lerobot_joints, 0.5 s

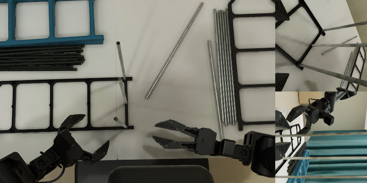R joints -25 -48 106 -72 -28 -70 2, 205 -41 127, 23 97 0, 97 -23 0, 29. L joints 41 67 -21 -125 27 4 4, 228 146 67, 52 -56 -64, -74 -67 -1, 108. Camera 158 21 1156, 17 0 -99, -2 -100 0
{"right_j1.pos": -25.5, "right_j2.pos": -48.4, "right_j3.pos": 105.6, "right_j4.pos": -71.6, "right_j5.pos": -28.1, "right_j6.pos": -70.0, "right_j7.pos": 1.8, "right_grip.pos": 27, "left_j1.pos": 41.1, "left_j2.pos": 66.5, "left_j3.pos": -21.4, "left_j4.pos": -124.9, "left_j5.pos": 27.1, "left_j6.pos": 4.1, "left_j7.pos": 4.0, "left_grip.pos": 100}

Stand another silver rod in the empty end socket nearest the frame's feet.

{"right_j1.pos": -24.0, "right_j2.pos": -50.0, "right_j3.pos": 103.6, "right_j4.pos": -72.7, "right_j5.pos": -28.0, "right_j6.pos": -69.9, "right_j7.pos": 3.1, "right_grip.pos": 27, "left_j1.pos": 41.1, "left_j2.pos": 66.5, "left_j3.pos": -21.4, "left_j4.pos": -124.9, "left_j5.pos": 27.1, "left_j6.pos": 4.1, "left_j7.pos": 4.0, "left_grip.pos": 100}
